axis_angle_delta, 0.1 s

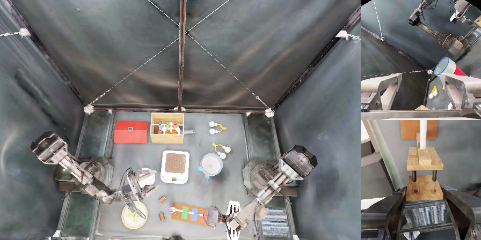R -220 -245 158, 0 -6 -100, 99 -16 1, 44. L -60 96 287, 31 -95 5, -52 -21 -83, 68. Camera -226 7 1233, 43 -1 -90, 2 -100 2

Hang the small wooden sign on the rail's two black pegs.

right position: 0.0 0.5 0.4; rotation: 0.96 0.14 -0.25 0.7; gripper: 3.0
left position: 0.2 0.8 0.0; rotation: -0.10 -0.99 -0.11 4.1; gripper: 6.9
